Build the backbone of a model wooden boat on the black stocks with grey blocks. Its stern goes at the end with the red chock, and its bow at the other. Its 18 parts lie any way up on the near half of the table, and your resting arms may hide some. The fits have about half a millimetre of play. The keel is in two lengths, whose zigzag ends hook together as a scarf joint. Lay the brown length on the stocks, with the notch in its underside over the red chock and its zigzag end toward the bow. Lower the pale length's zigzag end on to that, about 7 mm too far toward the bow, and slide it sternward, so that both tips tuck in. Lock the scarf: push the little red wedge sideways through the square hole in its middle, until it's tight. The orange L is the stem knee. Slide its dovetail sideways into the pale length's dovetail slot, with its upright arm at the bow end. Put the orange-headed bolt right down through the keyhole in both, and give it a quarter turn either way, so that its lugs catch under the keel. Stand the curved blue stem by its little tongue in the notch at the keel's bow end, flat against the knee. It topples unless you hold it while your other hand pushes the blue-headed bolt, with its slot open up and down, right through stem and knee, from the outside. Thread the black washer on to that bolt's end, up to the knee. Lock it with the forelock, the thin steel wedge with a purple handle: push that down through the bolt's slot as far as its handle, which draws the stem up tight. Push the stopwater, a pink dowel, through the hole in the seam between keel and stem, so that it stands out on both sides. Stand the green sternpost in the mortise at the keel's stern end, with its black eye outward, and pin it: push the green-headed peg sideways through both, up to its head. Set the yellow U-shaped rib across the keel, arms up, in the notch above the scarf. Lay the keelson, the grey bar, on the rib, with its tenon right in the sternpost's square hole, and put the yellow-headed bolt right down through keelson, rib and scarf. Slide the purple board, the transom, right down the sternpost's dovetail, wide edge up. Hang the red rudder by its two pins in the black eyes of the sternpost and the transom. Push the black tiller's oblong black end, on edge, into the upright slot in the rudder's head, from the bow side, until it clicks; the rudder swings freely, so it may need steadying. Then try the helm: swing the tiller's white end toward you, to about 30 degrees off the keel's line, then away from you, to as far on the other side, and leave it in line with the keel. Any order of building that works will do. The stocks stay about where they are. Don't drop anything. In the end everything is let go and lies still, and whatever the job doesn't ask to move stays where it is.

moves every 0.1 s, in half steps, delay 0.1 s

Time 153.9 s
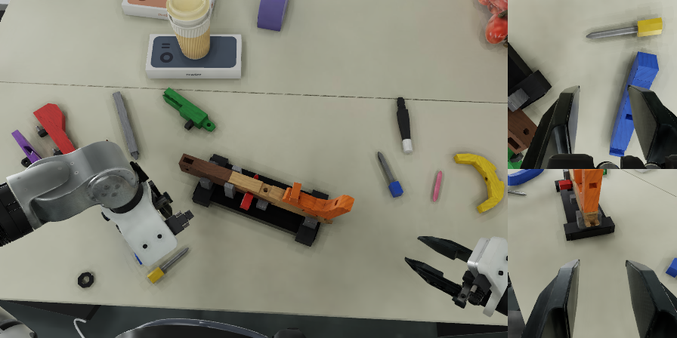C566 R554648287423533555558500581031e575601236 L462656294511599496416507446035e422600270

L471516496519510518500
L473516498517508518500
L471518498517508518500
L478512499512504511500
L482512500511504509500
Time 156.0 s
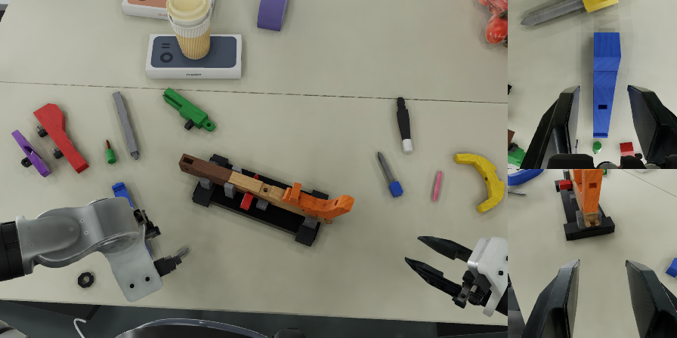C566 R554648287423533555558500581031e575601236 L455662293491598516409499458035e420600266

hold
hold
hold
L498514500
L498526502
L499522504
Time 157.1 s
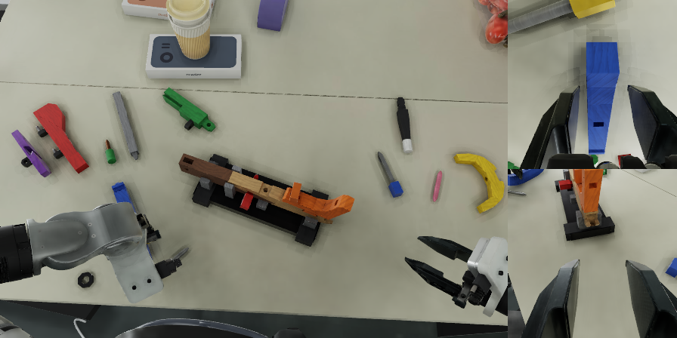C566 R554648287423533555558500581031e575601236 L453669293489598515410497457035e420603267

L503516506
L503512504
L503508504
L505506503
L505504503
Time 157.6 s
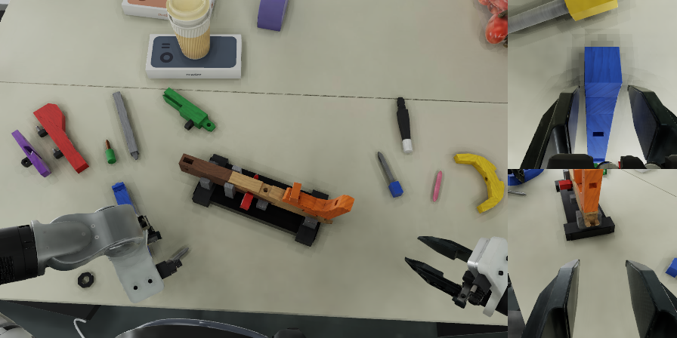C566 R554648287423533555558500581031e575601236 L453671294489598516410497457035e421605268

L506502501
L504500501502500498474
L504500501502500498474
L506500501502502498484
L504500499502502498490
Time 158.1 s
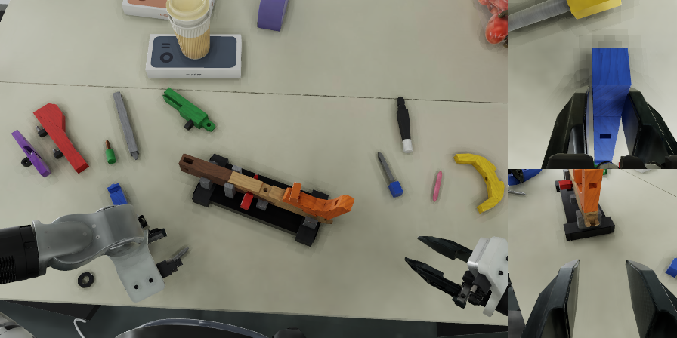C566 R554648287423533555558500581031e575601236 L453671294489598516410497457020e421605268

L504500499500502498490
L504500499500500498490
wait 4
L500486500
L500470498
L518460496494500497490
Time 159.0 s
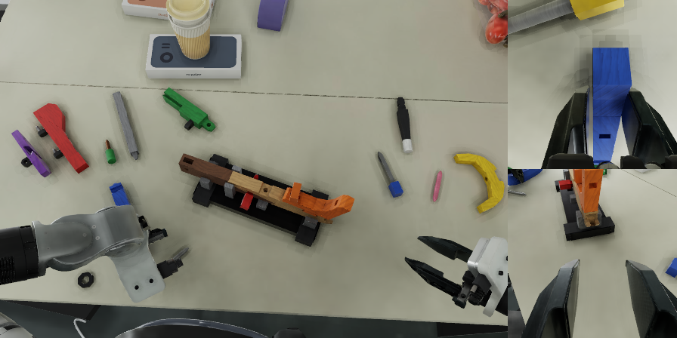C566 R554648287423533555558500581031e575601236 L454670294491598517409499458020e421605269

L531456494487498494490
L553458489477494491490
L562458483468490488490
L548470485475492491490
L546470486475488491490
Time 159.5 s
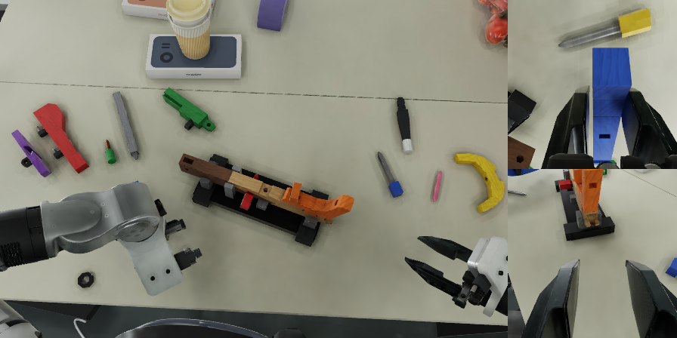C566 R554648287423533555558500581031e575601236 L465662292498600502410499456020e424604273

L552466483473488492490
L553468487475488491490
L552466485472486490490
L558464482468484490490e537484531
L550466485474488489490e532478528
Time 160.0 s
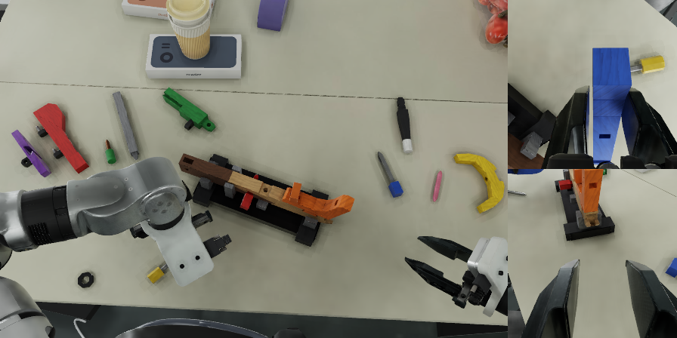C566 R554648287423533555558500581031e575601236 L477656288506598483414497450020e431605279

L550470481471486492490
L557472476466484489490
L552472485474486489490
L553464489474482489490
L561460486472482488490e533484518
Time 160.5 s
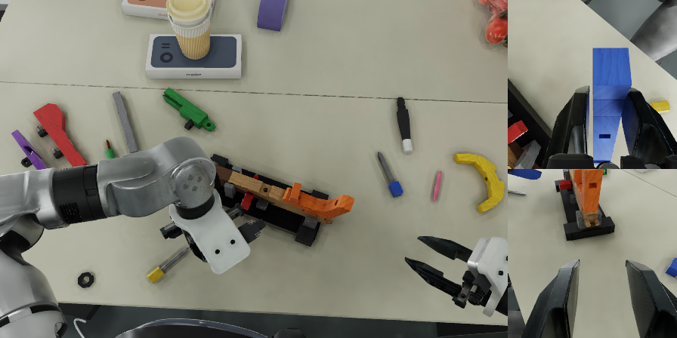C566 R554648287423533555558500581031e575601236 L488651284515592464418491443020e438603284

L555464486476484489490e530480516
L555466486476482489490
L562466483472480488490
L557468488478482487490
L562460495480478485490
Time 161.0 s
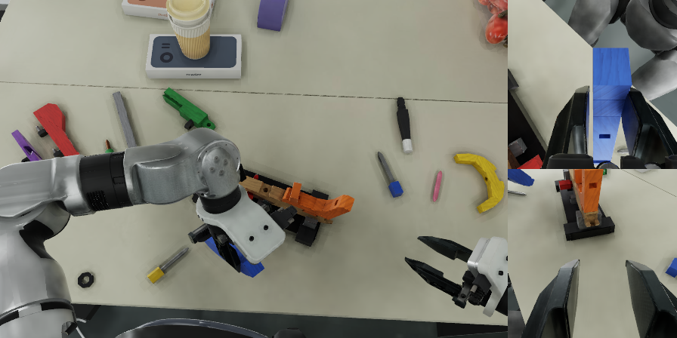C566 R554648287423533555558500581031e575601236 L500645279526582449424485436020e445603287

L568458495477476483490
L560462494482480484490
L563460499484478484490
L569458501481474482490
L563462501484478484490
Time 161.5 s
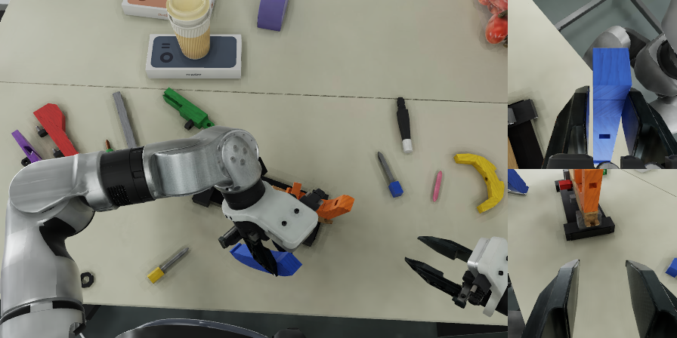C566 R554648287423533555558500581031e575601236 L513639277542571443433482428020e450605289

L564460507487474482490
L572460512489472477490
L562464510489476479490
L564466522493476479490
L569466531495472476490
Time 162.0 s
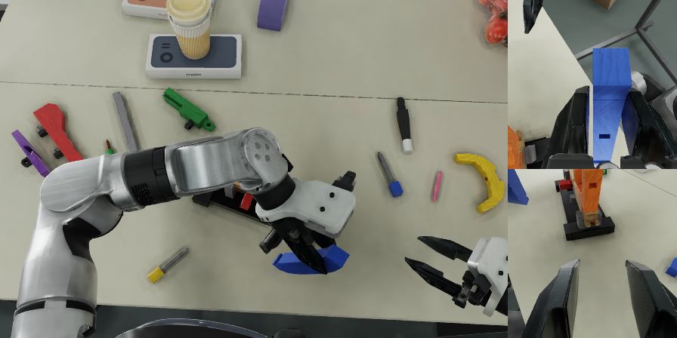C566 R554648287423533555558500581031e575601236 L526634279560561447445483418020e457607289

L560468528497476478490
L556472537499478480490
L555476545503480479490
L543480534503486481490
L534484540508486485490
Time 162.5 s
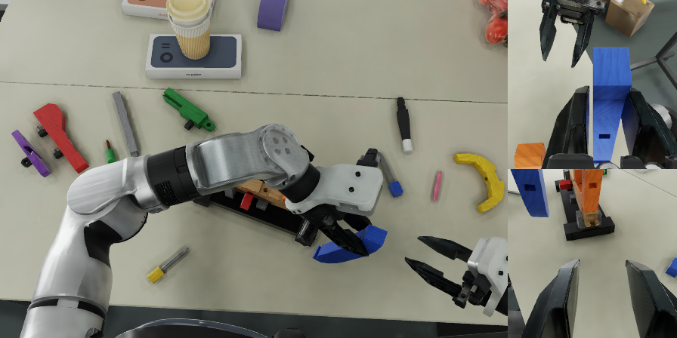C566 R554648287423533555558500581031e575601236 L539631285574551457456488411020e462610289

L530488542510488486490
L525488533509492489490
L519492532509494491490
L514494530509496491490
L514496528509498493490
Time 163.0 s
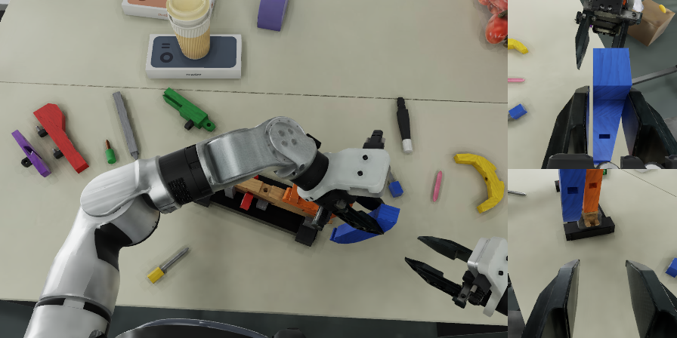C566 R554648287423533555558500581031e575601236 L543632292580549465462495408020e465611289

L507502523507500495490
L502504516506502497490
L502502512506502497490
L501502510
L501500506
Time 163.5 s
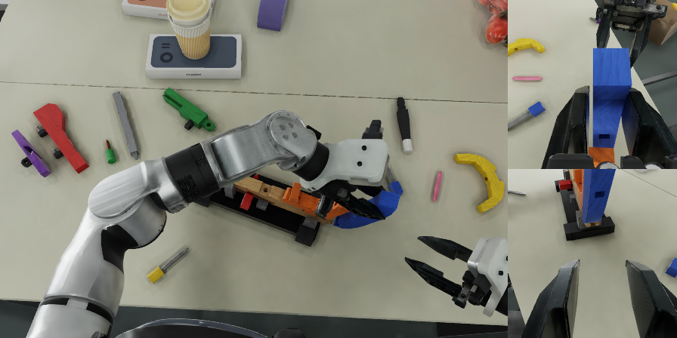C566 R554648287423533555558500581031e575601236 L544634296581549468464499407020e466612288

L499500504
L494502501
hold
L500494498
L501490496
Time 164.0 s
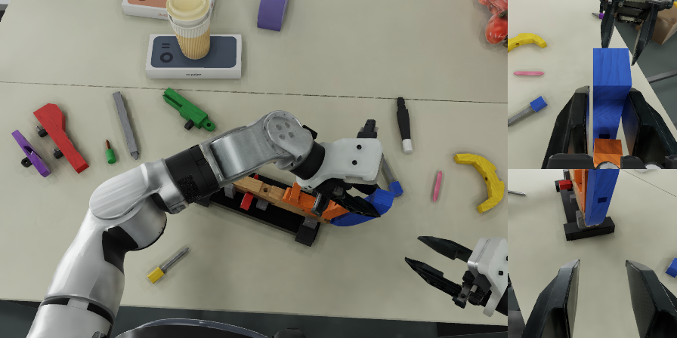C566 R554648287423533555558500581031e575601236 L543636297581549468464499407020e466612288

L501490496
L501490496
L501490496
L502492498
L502492498
L502494500
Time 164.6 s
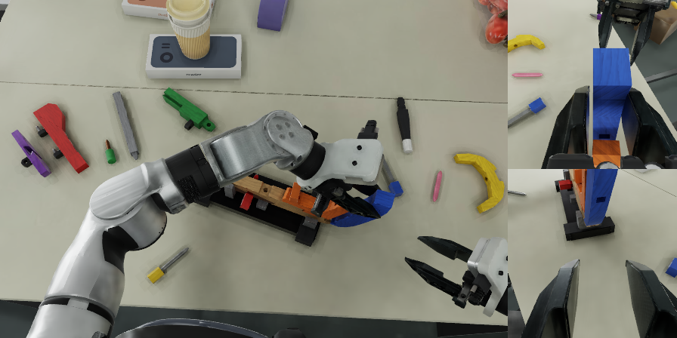C566 R554648287423533555558500581031e575601236 L543636297581549467463500407020e466612288

L500496500
hold
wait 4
L499502504500500498490
L497502506
L497504506502498498490
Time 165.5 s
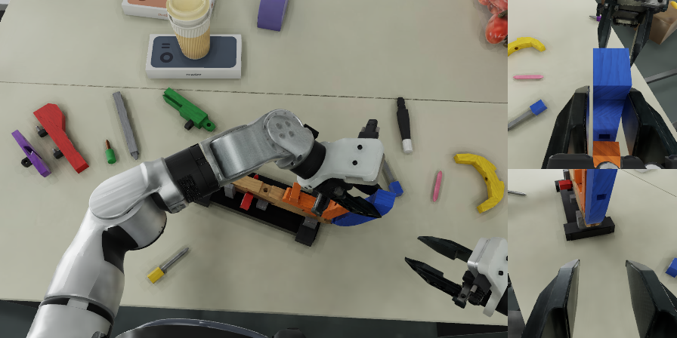C566 R554648287423533555558500581031e575601236 L543635297581548467462501407020e466612288

L495508507
L495510505
L494512503
L495514505
L493514505
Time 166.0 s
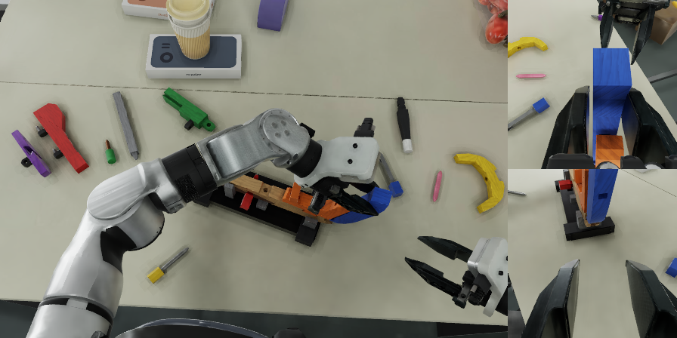C566 R554648287423533555558500581031e575601236 L542636298582548468463501407020e465613288

L492512503
L490512501
L492512499
L495510497
L498510498
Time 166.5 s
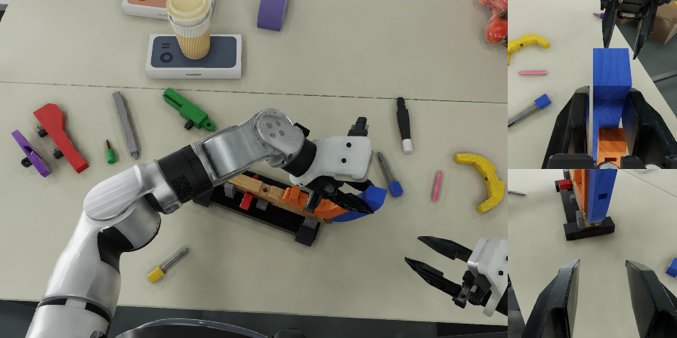C566 R554648287423533555558500581031e575601236 L541636299582547468463502407020e464613288

L498510498
L498510498
L498510498
L498508498
L498508500
L498508500
L498508500
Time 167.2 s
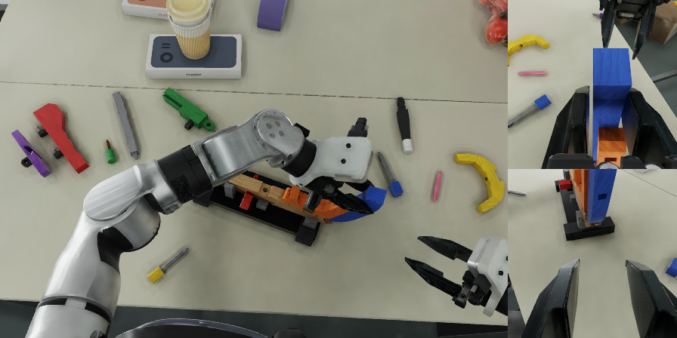C566 R554648287423533555558500581031e575601236 L541636299582547468462502407020e464613288

L498506500
L498506500
L498506500
L498506500
L498506500
L498506500
L498504500
L498504500
L498506500
L498504500
L498504500
L498504500
L502498500
L504494497
L506490497
L508484497
L508484497
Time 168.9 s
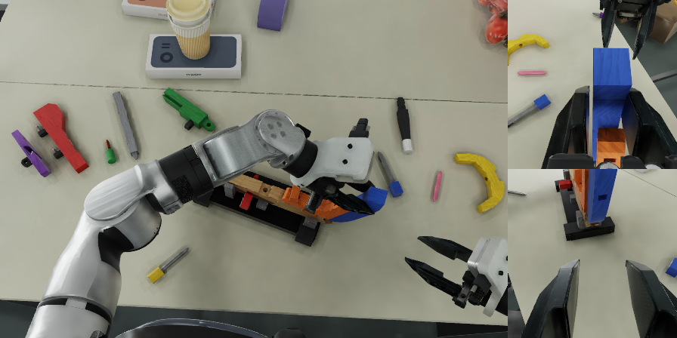C566 R554648287423533555558500581031e575601236 L542637298582549468463502407020e465613288

L508482497501502496490
L508478499503502494490
L508476499503502494490
L508476499503502494490
L508476499503502494490
L508476499503502494490
L508476499503502494490
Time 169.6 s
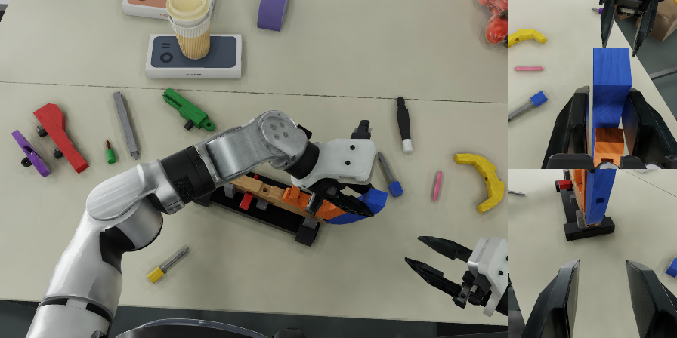C566 R554648287423533555558500581031e575601236 L542637298581550468463500407020e465613288

L506480499501502494490
L504484499501502494490
L504490499
L502494500
hold
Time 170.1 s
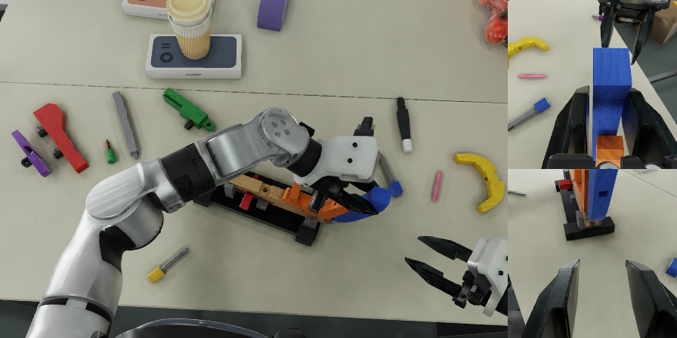C566 R554648287423533555558500581031e575601236 L542635298582548468462502407020e465612288

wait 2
L500500500
L502500500498498500490
L504500497
L504500497
L504502497
L504502499
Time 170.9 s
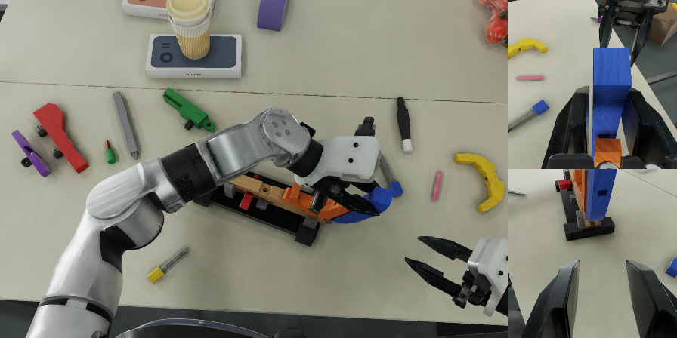C566 R554648287423533555558500581031e575601236 L543635297582547467462501407020e465612288

hold
hold
hold
hold
hold
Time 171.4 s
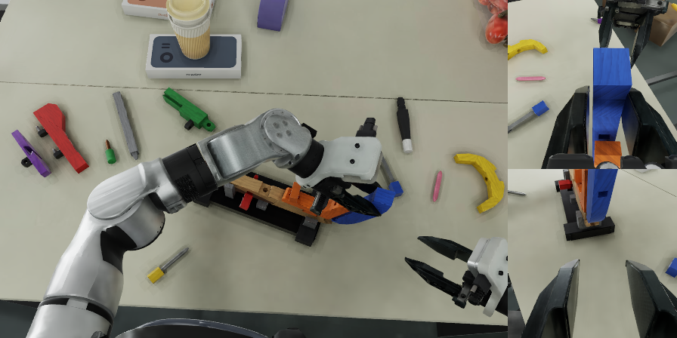C566 R554648287423533555558500581031e575601236 L543635297582547467463501407020e466612288

hold
L498502500
L496506501
L494508501
L494510501
L494510501
L494512501
L492514501
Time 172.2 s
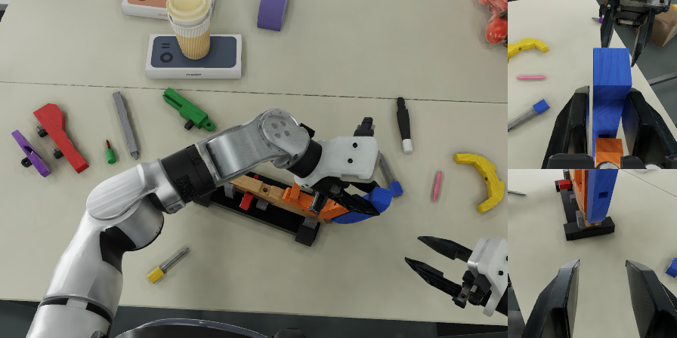C566 R554648287423533555558500581031e575601236 L543635298582547468463501407020e465613288

L490516501
L488516504
L488514504
L492512501
L494510499
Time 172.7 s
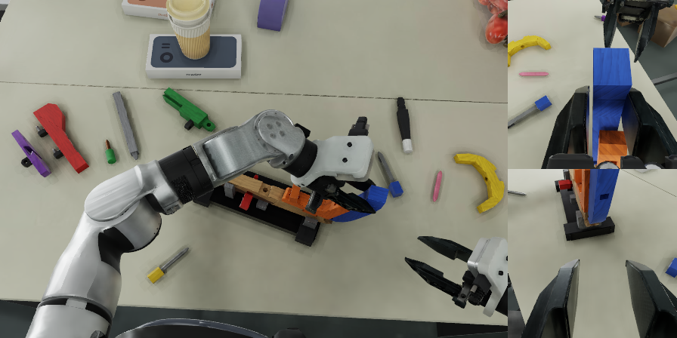C566 R554648287423533555558500581031e575601236 L542636299583546469464502407020e464614288

L494508497
L494508497
L495508497
L495508497
L495508497
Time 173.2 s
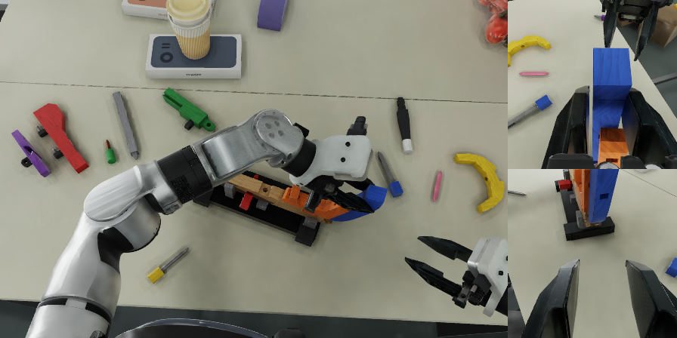C566 R554648287423533555558500581031e575601236 L541636299583546469464502407020e464614288

L497508496
L498508498
L498506498
L498506498
L498506498
L498506500
L498504500
L498504500
L498504500
L500504500
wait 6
L502498500
L504494497
L506490497
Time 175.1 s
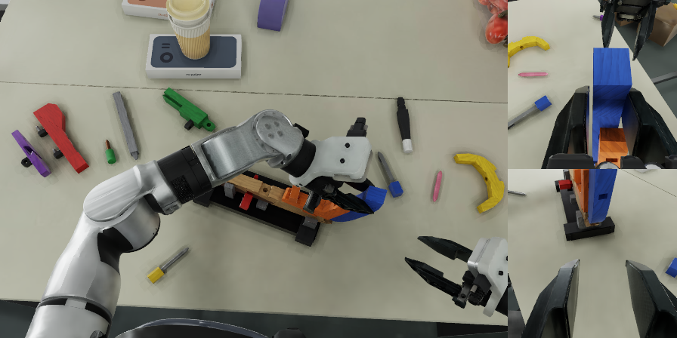C566 R554648287423533555558500581031e575601236 L541636299583546468463502407020e464614288

L510484497
L510484499
L510476501503500494490
L510476501503500494490
L510476501503500494490
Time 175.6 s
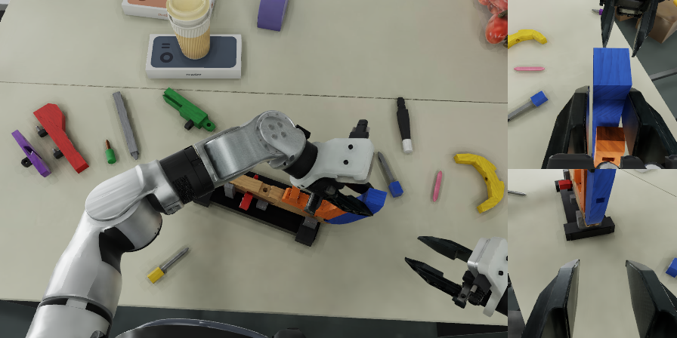C566 R554648287423533555558500581031e575601236 L541638298581549468464500407020e465613288

L508476499503502494490
L508476499503502492490
L508476499503502492490
L508478501503502494490
L506480501503500494490
L504488501
